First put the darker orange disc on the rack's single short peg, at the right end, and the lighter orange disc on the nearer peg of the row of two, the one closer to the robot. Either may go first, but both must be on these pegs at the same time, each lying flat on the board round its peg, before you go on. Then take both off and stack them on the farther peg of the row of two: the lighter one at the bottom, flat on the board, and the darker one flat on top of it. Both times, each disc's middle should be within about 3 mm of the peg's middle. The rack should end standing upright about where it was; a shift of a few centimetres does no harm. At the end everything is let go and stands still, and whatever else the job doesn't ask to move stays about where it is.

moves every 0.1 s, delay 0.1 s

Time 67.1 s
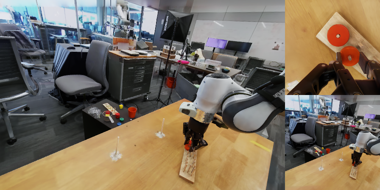C526 R563610352501600500526500404036e627460306

R500503500
hold
hold
hold
R501500499500501500514
R501499499500501500510
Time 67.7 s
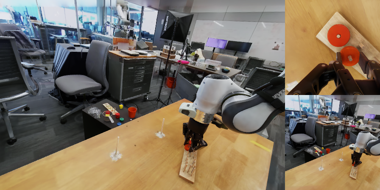C526 R563610352501600501527500404036e627461306

R502498498500501500510
R502496497500501500505
R502492497
R503488496
R503481496
R503474496
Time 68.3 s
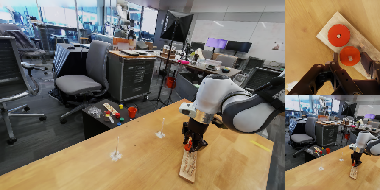C526 R563610352501600501527500404046e627461306

R507470499
R512468500
R519473503
R524479503497501499500
R525484502497500499500
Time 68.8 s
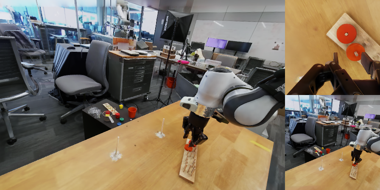C526 R562605356499600504526504403046e628457305

R523487500496499498500
R517489495496499498500
R514490493496499498500
R512492493496499498500
R512493494496498499500
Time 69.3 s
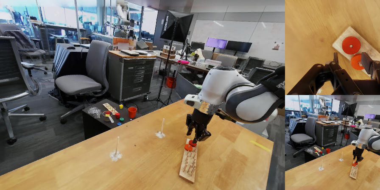C526 R568603360500600504525504403046e632457306

R513495495496499499500
R512495495496499499500
R510496494496499499500
R508498492496499499500
R506498491496499499500
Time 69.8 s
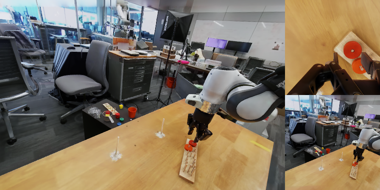C526 R570604362500600504525504403046e633457307

R505497491496499499500
R505497491496499499500
R505496491497499499500
R505496491497499499500
R505496492497499499500
R504496493
R503495496
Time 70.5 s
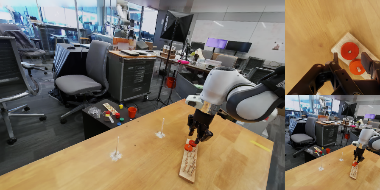C526 R570604360500600502526502403046e633457307

R503495498
R502495499
R502496499
R501498499
hold
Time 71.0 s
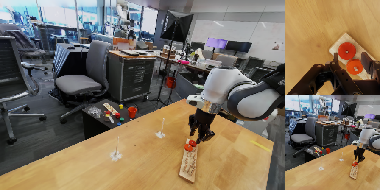C526 R571603359501600500526500404046e634456307

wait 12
R498504502
R497507503
R497511504
R496515504
R495517505
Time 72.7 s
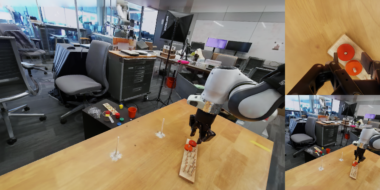C526 R572603359501600500527500404046e634455307

R494518505
R493516506
R493515506
R493514506
R493512505
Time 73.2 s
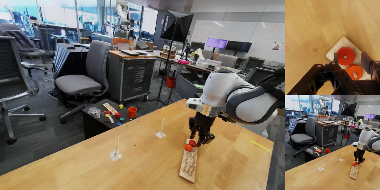C526 R573607359502600500527499404046e633458307

R493512505
R493510505
R493508505
R493507505
R493506506
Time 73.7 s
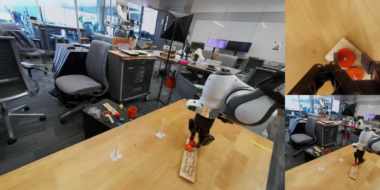C526 R573609358503600499527499404046e632459308

R493506506
R493506506
R494506505
R496505503
R498503502501500501460
R499501502500500500460
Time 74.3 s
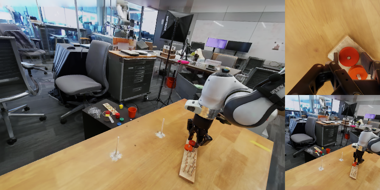C526 R571610359501600500526500404046e632461308

R501499501500500500460
R501499501500500500464
R502499499500500499464
R502499499500500500464
R501499499
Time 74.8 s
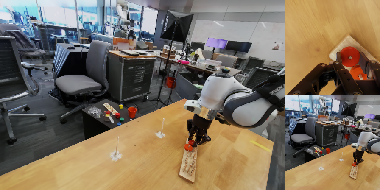C526 R571610360500600501526501404036e632461308

R501499499
R501499499
R501499499
R501499499
R501499499
R502498498
R502497498
R502497498
R501497498
R501497497
R501497497
R501497497
R501497497
R501497498
R500496498
R500497499
R500498499
hold
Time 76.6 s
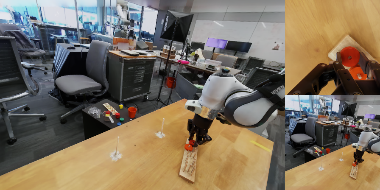C526 R571610360500600501526501403036e632461308

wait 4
R500500500
hold
R500498500
R500497500
R500495500
R501493500
R501490500
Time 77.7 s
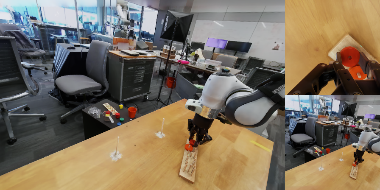C526 R571609359500600501526501404036e632460308

R501488499
R501486499
R501485499
R501485498
R501486497
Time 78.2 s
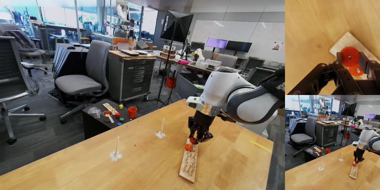C526 R571606360499600502526502404036e633458307

R496486491
R491487487
R492489487498500498490
R492493487498501497490
R492497487498501497490
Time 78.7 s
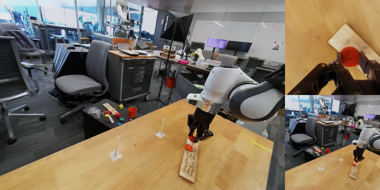C526 R568601358498600502528502404036e633454306

R492499488498501497490
R492499489499501497490
R495499492499502497490
R497501493499502497490
R498503494499502497490
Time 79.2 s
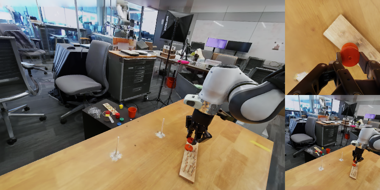C526 R564601354498600501528502404036e632454305

R498504495499501497490
R498504496499501497490
R499505498499501497490
R500506499499501497490
R501506500499502497490
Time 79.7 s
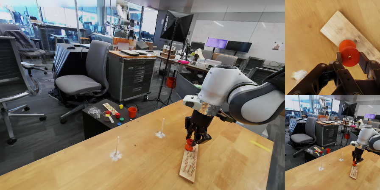C526 R563601352498600501528502404036e631454305

R501506500499502497490
R501506500499502497490
R501506500499501497490
R500506500500501497490
R499505501
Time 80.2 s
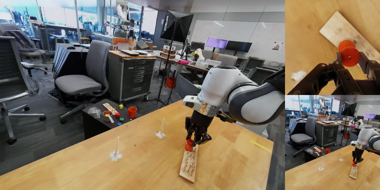C526 R563602352499600501527501404036e631454305

R498503502
R498502503
R498501504
R499501504
R500501502
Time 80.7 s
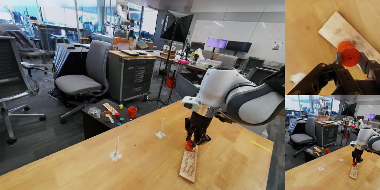C526 R563602352501600501527501404036e629454304

R500501501
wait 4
R500501499
R501503499
R501505499
R501507500
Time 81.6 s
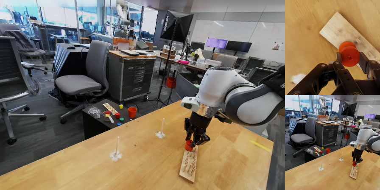C526 R563603352501600501526501404036e629455304

R500507500
R499506501
R499505502
R499504502
R499503502
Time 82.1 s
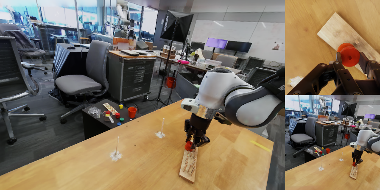C526 R564605352501600500526500403036e628456305

R498503502
R498503502
R498503502
R498502502
R498502502
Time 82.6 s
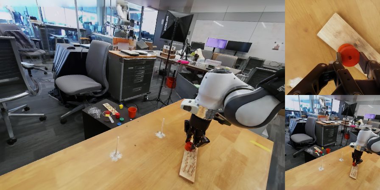C526 R564606352501600500526500403036e628457305

R498501502
R499501502
R499501501
hold
R499501501
hold
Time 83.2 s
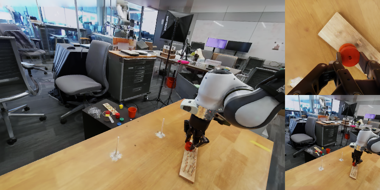C526 R563606352501600501526500403036e628457305

hold
R500501500
hold
R500501500
R500501500
R500502501
R499502501
R499503501
R499503501
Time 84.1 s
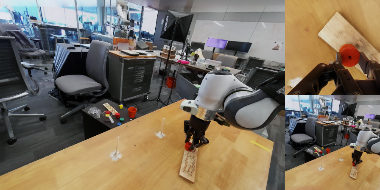C526 R563607352501600501527501404036e628458305

R500504500
R500504500
R500504500
R500503500
hold
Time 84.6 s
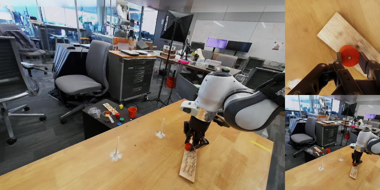C526 R564608352501600501527501404036e628458305

hold
hold
R500500500500500500514
R500499499500500500510
R501498499500500500510
R501496498500500500505
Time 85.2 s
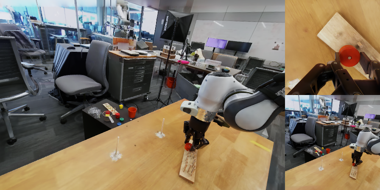C526 R564608352501600501527501404044e628458305

R502492498
R502488497
R502481497
R503474497
R503467496499501499514
R505463493499501499514
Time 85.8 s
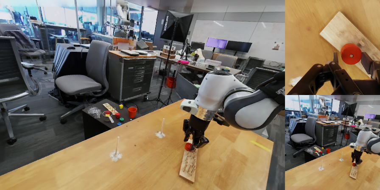C526 R563606354500600502527502404047e628457305

R509454488498501498512
R513447484497501498500
R516447482496501498500
R519449480496501498500
R520459480496500497500
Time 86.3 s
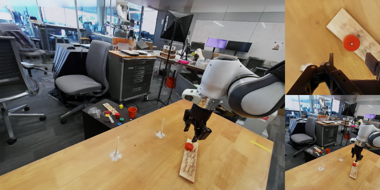C526 R561593354498600504526504404060e630450302

R519469479496499497500
R517479481496499497500
R514485483496499498500
R513489485496499498500
R512490486496499498500
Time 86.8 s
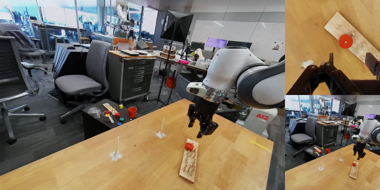C526 R563586353499600504526504403060e633443299

R511490487497499498500
R511490487497499498500
R509490489497499498500
R507491493
R504495496
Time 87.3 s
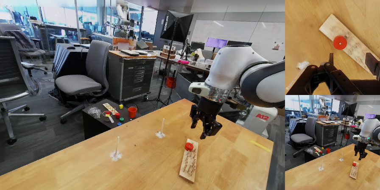C526 R565585350500600501527501404060e634441298

R502498499
hold
R499503501
R498503502
R498503502
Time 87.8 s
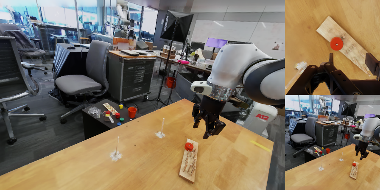C526 R567583349501600500527500404060e635440297

R498503502
R498503502
R498503502
R498503502
R498503502
R498502502
R497502503
R497501503
R498501503
R498500502
hold
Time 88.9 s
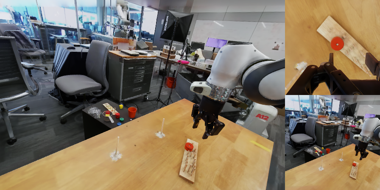C526 R566584349501600500527500404060e635440297

hold
hold
hold
hold
hold
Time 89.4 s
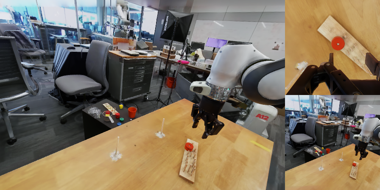C526 R566584349501600500527500404060e635440297

hold
hold
hold
hold
hold
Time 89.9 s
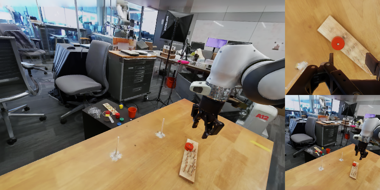C526 R566584349501600500527500404060e635440297

hold
hold
hold
hold
hold
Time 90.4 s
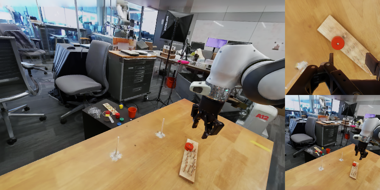C526 R566584349501600500527500404060e635440297

done
